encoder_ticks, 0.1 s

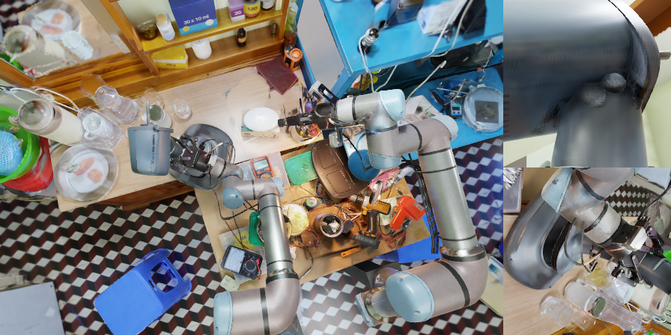R joints 88 -66 58 -106 -41 11, 736 46 428, 31 74 -60, -12 65 75, 34. L joints 78 -56 85 -78 38 50, 816 442 310, 56 70 45, 81 -57 -12, 63. Camera 516 227 1229, 14 -5 -99, -31 -95 0
3052,1294,2704,841,1582,2171,34,2939,1415,3021,1158,2477,2622,63

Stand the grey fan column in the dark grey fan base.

3052,1294,2704,841,1582,2171,35,2932,1426,3049,1070,2492,2665,23
